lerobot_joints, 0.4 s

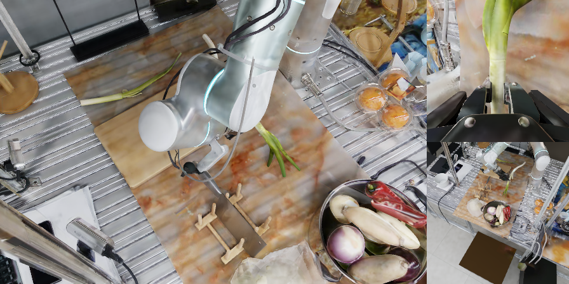R joints 32 -29 1 112 15 7 -69, 244 144 85, -70 -13 -71, 71 1 -70, 15. Camera 623 546 990, -24 -39 -89, -88 48 2
{"j1.pos": 31.7, "j2.pos": -28.6, "j3.pos": 0.9, "j4.pos": 111.6, "j5.pos": 15.1, "j6.pos": 7.1, "j7.pos": -68.5, "grip.pos": 16}

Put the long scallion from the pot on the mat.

{"j1.pos": 31.5, "j2.pos": -29.5, "j3.pos": 1.0, "j4.pos": 111.4, "j5.pos": 15.2, "j6.pos": 7.8, "j7.pos": -68.6, "grip.pos": 0}
